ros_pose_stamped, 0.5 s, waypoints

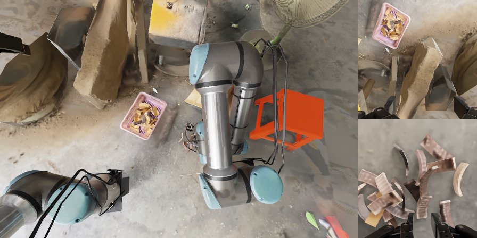R 285 -166 -403, 19 -2 -98, 31 95 4, 31. L 375 366 239, 50 -2 -87, 0 100 -2, 88. Camera 80 -1 566, 29 -7 -96, -9 -100 4
right_pose: {position: {x: 0.2848, y: -0.1660, z: -0.4030}, orientation: {x: 0.160, y: 0.983, z: 0.006, w: 0.095}}
right_gripper: {position: 0.0310}
left_pose: {position: {x: 0.3752, y: 0.3659, z: 0.2390}, orientation: {x: 0.000, y: 0.966, z: -0.008, w: 0.257}}
left_gripper: {position: 0.0876}

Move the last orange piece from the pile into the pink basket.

right_pose: {position: {x: 0.2629, y: -0.1940, z: -0.4016}, orientation: {x: 0.411, y: 0.912, z: 0.010, w: -0.011}}
right_gripper: {position: 0.0308}
